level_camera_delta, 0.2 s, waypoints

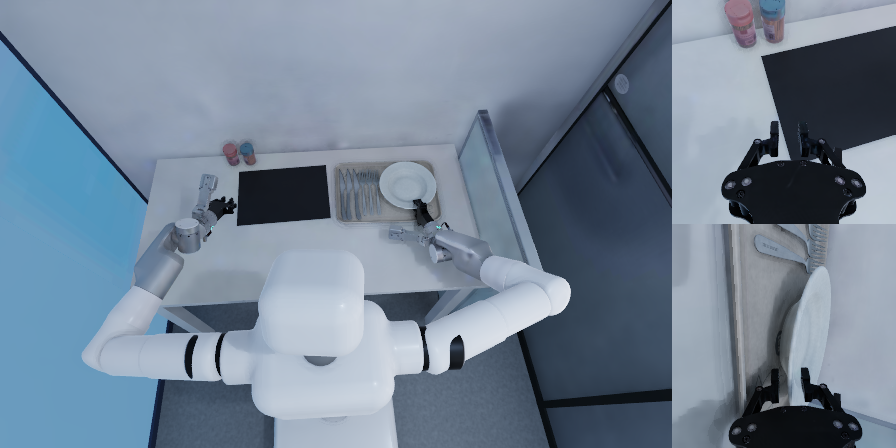R 277 1128 675, -19 44 88, -9 -90 43, 24. L -372 1035 643, 14 58 80, 98 0 -17, 20. Camera 1165, -1 88 47, 100 1 0

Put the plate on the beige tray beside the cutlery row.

R498494503501500500501 L500500500500500500501
